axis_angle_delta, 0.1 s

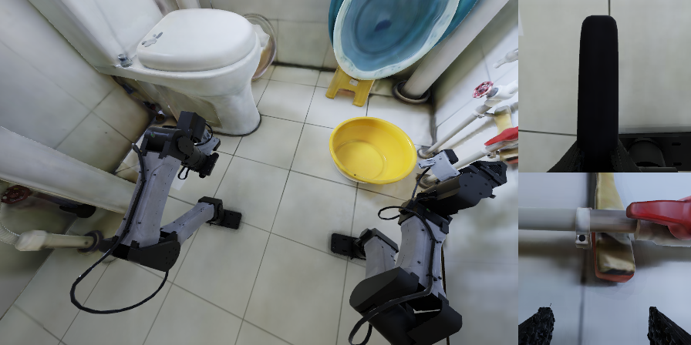R 239 -502 265, 61 -79 0, 2 2 100, 60. L 139 308 211, 22 14 -96, -14 -97 -18, 13. Camera -82 5 734, 40 19 -90, 22 -97 -10

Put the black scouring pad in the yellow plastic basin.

right position: -0.2 0.1 1.6; rotation: -0.61 -0.79 0.01 3.2
left position: 4.2 -7.9 4.2; rotation: -0.10 -0.34 -0.93 31.7; gripper: 0.0
